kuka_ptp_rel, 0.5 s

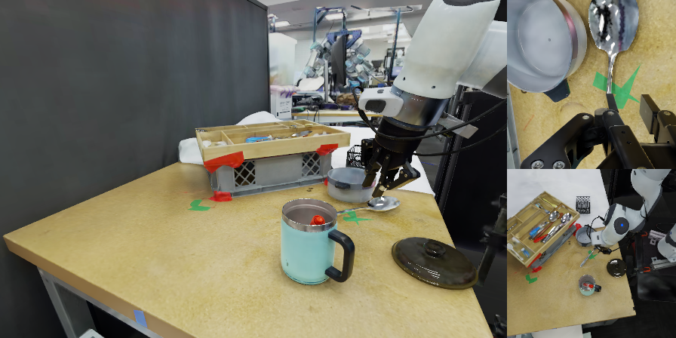R joints 0 15 0 -149 -83 170 23, 436 41 86, 27 -17 -95, -79 52 -32, 29. Camera 326 580 313, 60 -72 -34, -78 -63 -4

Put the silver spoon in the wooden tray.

PTP_REL {A1 -0.06, A2 -0.22, A3 0.04, A4 -0.15, A5 0.37, A6 0.06, A7 0.00}
GRIP(29.7)
